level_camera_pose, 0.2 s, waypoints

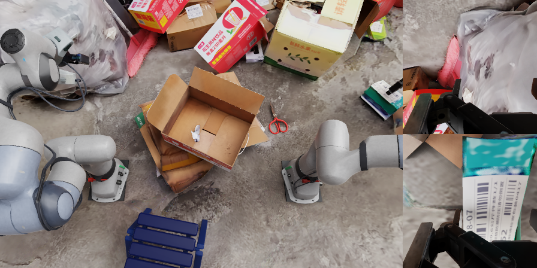R 1000 1106 705, -7 100 -4, -87 -8 -49, 88. L -507 821 657, 0 87 49, -100 -1 2, 87. Camera 1228, 0 92 38, 100 0 0
R750777426493600496413492451088 L373705414500587549400499502087

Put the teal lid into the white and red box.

R750780426492600495413490451088
